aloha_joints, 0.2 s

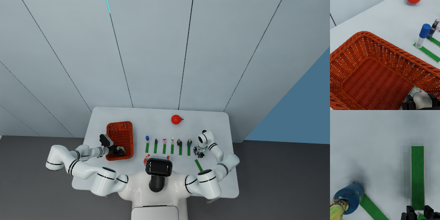R joints 31 91 -119 -75 51 79 72, 299 -286 40, 0 -1 -100, -70 -72 1, 22. L joints -22 -47 165 95 -16 10 -50, 305 303 120, 41 -39 -83, -69 -72 0, 33. Camera -183 -34 1470, 52 0 -85, 2 -100 1
[-0.386, -0.821, 2.875, 1.652, -0.286, 0.178, -0.878, 0.53, 0.541, 1.594, -2.074, -1.306, 0.883, 1.386, 1.257, 0.36]

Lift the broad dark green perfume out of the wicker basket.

[-0.361, -0.827, 2.836, 1.651, -0.138, 0.175, -1.007, 0.00, 0.566, 1.558, -2.147, -1.292, 0.931, 1.329, 0.911, 0.29]
